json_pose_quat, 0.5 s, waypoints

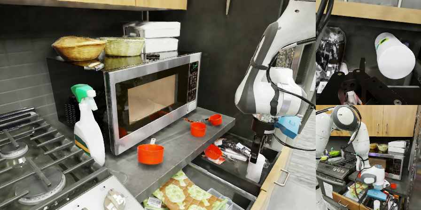R 346 -275 -28, 1 -1 -100, -14 99 -1, 73. Camera 147 451 451, 66 -65 -38, -70 -71 1
{"arm": {"position": [0.346, -0.275, -0.028], "rotation": [0.006, -0.073, 0.997, -0.004], "gripper": 0.073}}

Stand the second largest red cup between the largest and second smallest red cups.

{"arm": {"position": [0.431, -0.296, 0.027], "rotation": [0.025, -0.160, 0.986, 0.045], "gripper": 0.072}}
